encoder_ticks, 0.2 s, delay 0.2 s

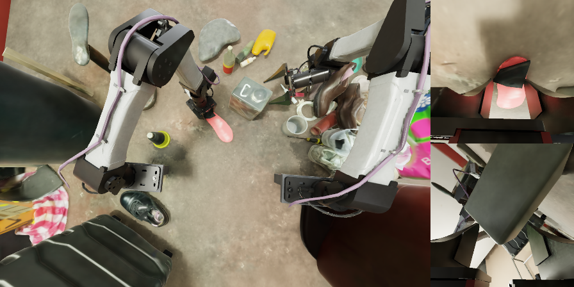R joints -7 165 100 -48 -58 21, 359 -174 162, -10 86 -49, -69 -42 -59, 87. L joints -27 162 79 -7 0 -71, 296 89 20, 0 0 -100, 69 -72 1, 55. Camera 67 5 741, 11 5 -99, 7 -100 -4
1968,3924,3186,1500,1393,2285,87,1737,3890,2947,1970,2050,1239,55

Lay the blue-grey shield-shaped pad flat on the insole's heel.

1968,3924,3186,1500,1393,2285,87,1737,3892,2953,1958,2048,1239,87
